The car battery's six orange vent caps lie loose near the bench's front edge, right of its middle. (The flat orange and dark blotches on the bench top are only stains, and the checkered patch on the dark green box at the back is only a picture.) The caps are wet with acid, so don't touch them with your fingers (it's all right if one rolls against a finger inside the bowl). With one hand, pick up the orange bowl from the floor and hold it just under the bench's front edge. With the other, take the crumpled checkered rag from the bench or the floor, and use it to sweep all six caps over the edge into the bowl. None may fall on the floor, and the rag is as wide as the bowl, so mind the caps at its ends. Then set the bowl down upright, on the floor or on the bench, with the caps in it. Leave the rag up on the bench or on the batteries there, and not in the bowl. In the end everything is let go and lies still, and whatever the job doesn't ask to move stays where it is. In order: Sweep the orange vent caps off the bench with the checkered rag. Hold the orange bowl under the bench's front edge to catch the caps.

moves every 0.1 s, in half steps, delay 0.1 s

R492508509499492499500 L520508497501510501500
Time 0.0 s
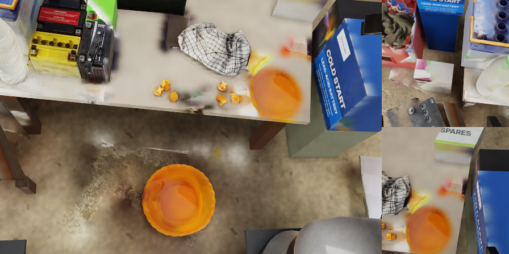C568 R600627343498587549600499505088e590584192 L395629331497588548600500506088e422583182

R481516517496484496500 L541514495500520503500
R464532535493468490500 L583530491502540504495
R449544551491456489500 L621542486503558506495
R438556568488444486500 L655552479506572506491
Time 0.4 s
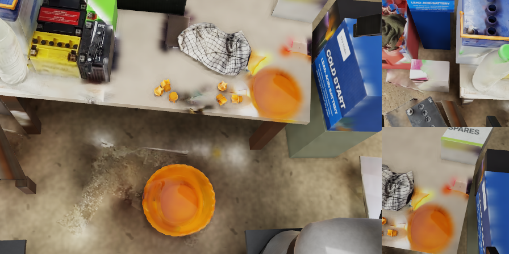C568 R597629345497588547599497514088e593581195 L400632331500589547600503495085e419584182

R432564577484436485500 L673558475509580505500
R431564584484432482500 L679558472510584504492
R431564589483430481500 L679560472510586504500
R433564594484430479500 L678560473510586504492
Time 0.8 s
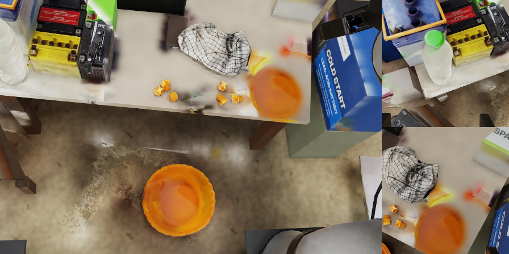C568 R586639353489592539590492544088e601570208 L424640328514589544590507457076e404587180

R434564595482430478500 L676560475510586504500
R436564596484430479500 L675560476507586504493
R434564598484430479500 L673564478504586504500
R433564599484430479500 L675566479502586504492
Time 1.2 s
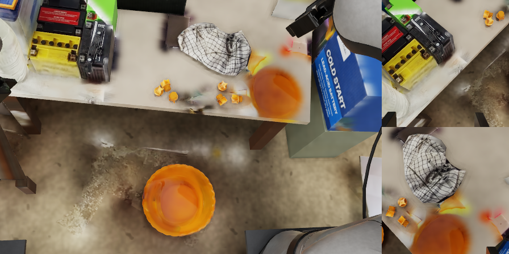C568 R576649362487595528571490569088e603560228 L446648325527588540567513427070e389586185

R430564599484432482500 L674568480500586506500
R426564598484432482500 L674568483500586508493
R426566595483432483500 L672566487500584508500
R434558584483438483500 L660558495500576508494
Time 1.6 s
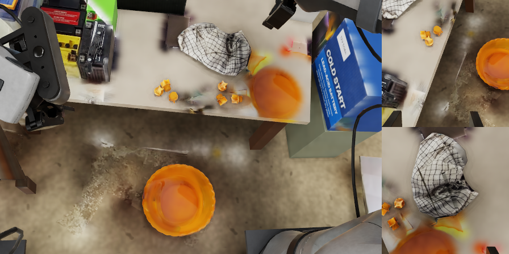C568 R564660375490598515538490592088e596556255 L474658319540588525523517404060e381572210

R442550575483446486500 L646554501500568508500
R459532558487460490500 L612542507500552508500
R469518545490470493500 L584530511502538507500
R482504527494482497500 L550516514502522504500
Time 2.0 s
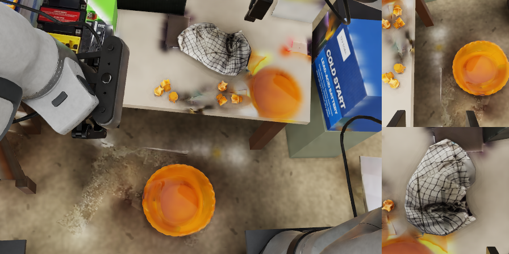C568 R556669384494600507514494599088e587557271 L492666316542590512492517402056e387561233

R489494514494488500500 L527504512500512500500
R493488504496494502500 L514496508500506497500
R494486500497496503500 L510492504
R496486499 L508492500
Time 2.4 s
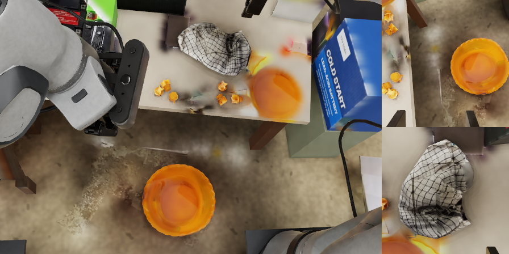C568 R555671387496600505507495600088e583558276 L497668318540591509482517403056e393558240

R496488499 L510492498
R496490499 L508494497
R499492499 L507494498
R500496497 L503496500
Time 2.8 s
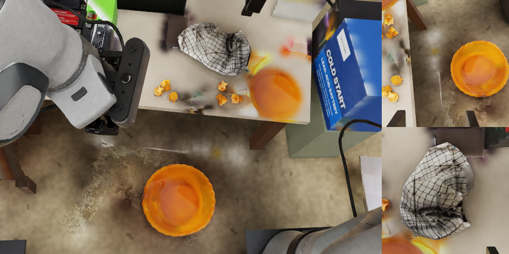C568 R554670387496600504506496600088e583558276 L498668318541591508482517403056e393558240

hold
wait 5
R500504497 L514514494500498503500
R499508499 L527530489
R499514499 L555564483499496510500
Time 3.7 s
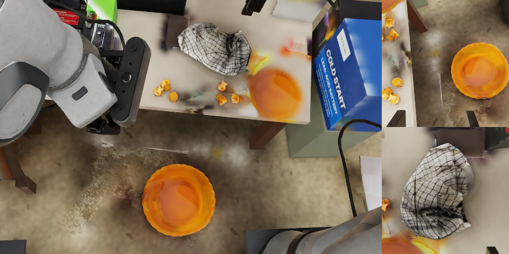C568 R554669387495600504506496600088e584558276 L499667318542590508482517403056e393558240

R499520499 L577596477496492516500
R497528500501500499500 L596626472496490521500
R496536502 L608642473496490527500
R494542506506500497500 L608656471499490527500
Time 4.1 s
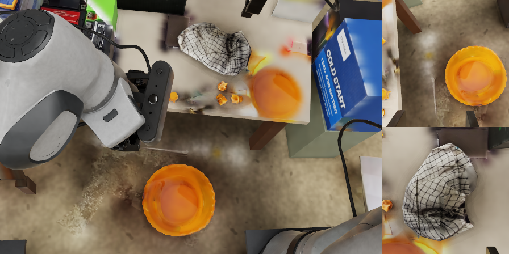C568 R554670387495600503506497600088e583558276 L507675314540591508482516403056e403556246

R492548509506500497500 L603664468501490525500
R492554509507500496494 L585672460503490525500
R493556510508500497494 L571676452505490524500
R492560512508500497494 L558678445508492521500
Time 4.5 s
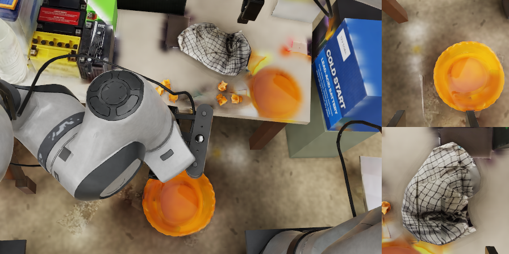C568 R553675386496600503505497600087e582559278 L520696307529595509484514402056e431557253

R490562510510500496500 L548680441509494520500
R489560509508500494500 L538680437510496518500
R489558509508502494500 L532682434512496517500
R492554509507502496500 L524684434513498515500
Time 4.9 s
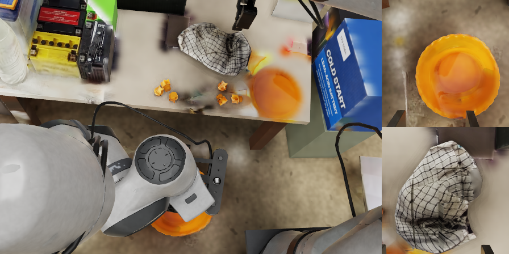C568 R552682386497600505504495600081e580560281 L527719297520597513485516402056e457567254

R493550510508502494500 L517684436516498515500
R495546509507502496495 L509682442517500514500
R495542509508502497495 L503680445517500511500
R493536507508502497500 L497674451519500509500
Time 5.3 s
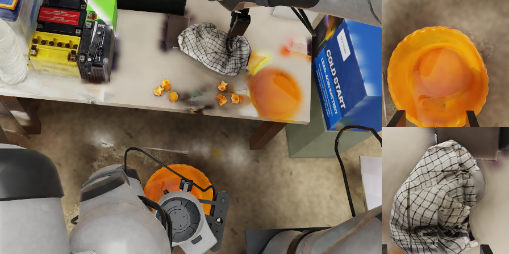C568 R551689386498600506504494600078e578562284 L530746285512597520482522404056e479586243

R494532506507502496500 L490672455517500508500
R494528506507502496500 L486660462519500507500
R496524507507500496500 L484652465517500505500
R496522507507500496500 L484624476514498502500
